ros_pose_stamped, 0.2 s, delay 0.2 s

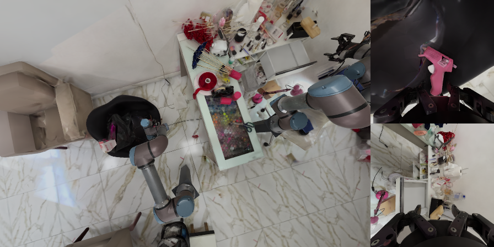R 297 -903 299, 69 -23 -68, 65 -21 73, 87. L 681 441 -378, 0 0 -100, 46 -89 0, 65. Camera 361 221 1114, 8 -6 -99, -58 -81 0
right_pose: {position: {x: 0.2970, y: -0.9033, z: 0.2989}, orientation: {x: 0.743, y: 0.539, z: 0.232, w: 0.322}}
right_gripper: {position: 0.0872}
left_pose: {position: {x: 0.6806, y: 0.4412, z: -0.3783}, orientation: {x: 0.972, y: 0.236, z: -0.001, w: 0.001}}
left_gripper: {position: 0.0645}

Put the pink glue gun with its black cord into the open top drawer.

right_pose: {position: {x: 0.2971, y: -0.9032, z: 0.2987}, orientation: {x: 0.743, y: 0.539, z: 0.232, w: 0.322}}
right_gripper: {position: 0.0875}
left_pose: {position: {x: 0.6817, y: 0.4414, z: -0.3825}, orientation: {x: 0.971, y: 0.240, z: 0.000, w: 0.001}}
left_gripper: {position: 0.0241}
